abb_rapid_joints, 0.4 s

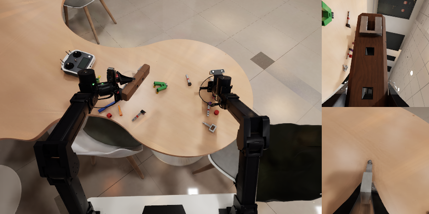R joints 0 139 102 4 1 0, 651 -298 29, 82 1 -58, 0 -100 -2, 11. L joints -4 116 95 -3 65 -73, 516 120 227, 33 -92 -20, 19 -15 97, 52. Camera 48 6 877, 48 -1 -88, -3 -100 -1
T_ROB_R: MoveAbsJ [0.4,138.5,101.5,4.4,1.0,0.4], vmax, fine, tool0;
T_ROB_R: g_MoveTo 11.5;
T_ROB_L: MoveAbsJ [-3.9,116.5,94.7,-2.8,65.5,-72.6], vmax, fine, tool0;
T_ROB_L: g_MoveTo 52.0;

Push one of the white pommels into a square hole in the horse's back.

T_ROB_R: MoveAbsJ [0.5,135.8,100.4,2.7,1.0,0.5], vmax, fine, tool0;
T_ROB_R: g_MoveTo 0.1;
T_ROB_L: g_MoveTo 40.6;
